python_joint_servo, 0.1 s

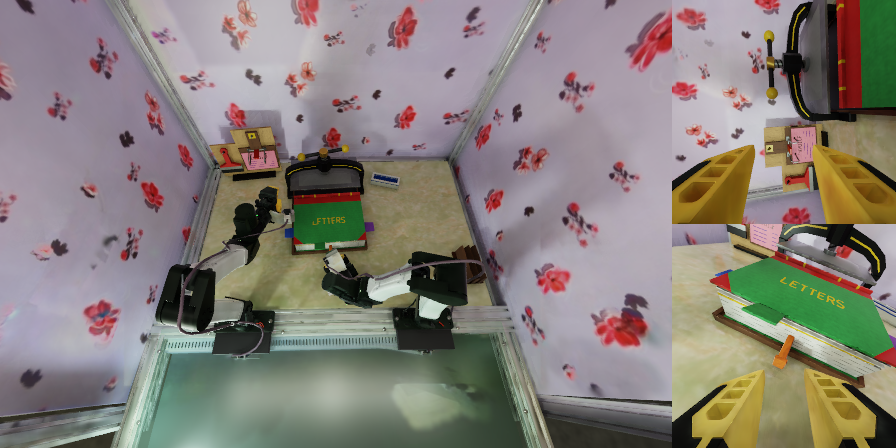R joints 77 95 32 18 49 21, 197 -6 71, 84 28 -47, 43 -87 25, 37. L joints -12 76 29 39 9 90, 387 194 214, 92 -36 -15, -14 3 -99, 55. Camera -167 -2 963, 50 -1 -86, -2 -100 0
right.servo_j([1.351, 1.655, 0.553, 0.309, 0.858, 0.367])
right.gripper.move(0.037)
left.servo_j([-0.208, 1.327, 0.505, 0.673, 0.163, 1.570])
left.gripper.move(0.055)

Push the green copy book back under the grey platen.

right.servo_j([1.373, 1.787, 0.680, 0.215, 1.058, 0.651])
right.gripper.move(0.038)
left.servo_j([-0.216, 1.329, 0.537, 0.665, 0.155, 1.583])
left.gripper.move(0.056)
